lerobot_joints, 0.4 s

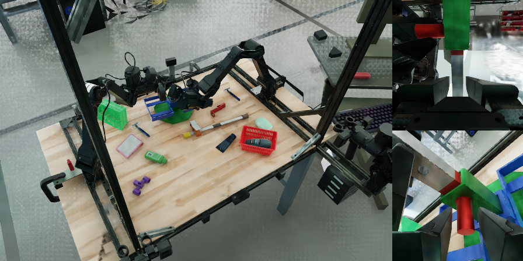R joints 2 120 80 -23 66 110, 148 -13 124, 91 21 -36, -12 -69 -71, 25. L joints 35 115 55 60 44 1, 182 -19 188, -17 -99 1, 99 -17 1, 23. Camera -791 462 1036, 57 -36 -74, -53 -85 0
{"right_j1.pos": 1.8, "right_j2.pos": 120.0, "right_j3.pos": 80.3, "right_j4.pos": -23.3, "right_j5.pos": 65.8, "right_j6.pos": 109.8, "right_grip.pos": 31, "left_j1.pos": 34.7, "left_j2.pos": 115.2, "left_j3.pos": 55.2, "left_j4.pos": 59.6, "left_j5.pos": 44.0, "left_j6.pos": 0.6, "left_grip.pos": 29}

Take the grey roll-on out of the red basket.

{"right_j1.pos": 3.6, "right_j2.pos": 119.8, "right_j3.pos": 81.3, "right_j4.pos": -27.2, "right_j5.pos": 66.5, "right_j6.pos": 113.0, "right_grip.pos": 30, "left_j1.pos": 34.7, "left_j2.pos": 115.1, "left_j3.pos": 55.1, "left_j4.pos": 59.0, "left_j5.pos": 43.9, "left_j6.pos": 0.5, "left_grip.pos": 29}
